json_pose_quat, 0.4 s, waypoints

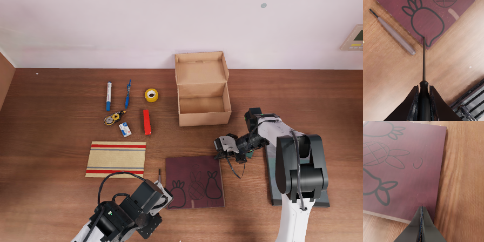R 348 -90 21, -20 75 -63, 96 27 1, 0. L 137 125 104, 19 -19 -96, -67 -74 1, 13. Camera 28 17 921, 46 3 -89, 2 -100 -2
{"right": {"position": [0.348, -0.090, 0.021], "rotation": [0.339, -0.546, -0.720, -0.261], "gripper": 0.000}, "left": {"position": [0.137, 0.125, 0.104], "rotation": [0.055, 0.925, -0.355, 0.126], "gripper": 0.013}}

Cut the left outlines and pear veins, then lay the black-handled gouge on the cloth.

{"right": {"position": [0.334, -0.099, -0.003], "rotation": [0.332, -0.557, -0.731, -0.213]}, "left": {"position": [0.162, 0.128, 0.105], "rotation": [0.026, 0.942, -0.319, 0.102], "gripper": 0.000}}
